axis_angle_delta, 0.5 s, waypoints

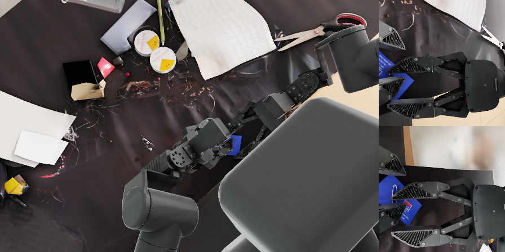R 187 -69 15, -2 84 -55, 100 0 -3, 46. L 220 -68 21, 1 -67 -74, -100 2 -3, 46. Camera 138 91 1028, 14 -11 -98, -60 -80 0

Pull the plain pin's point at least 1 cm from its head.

right position: -0.1 -0.4 -0.5; rotation: -0.95 -0.31 0.01 0.5; gripper: 4.5
left position: 0.2 0.3 -0.7; rotation: 0.22 -0.06 0.97 0.5; gripper: 4.5
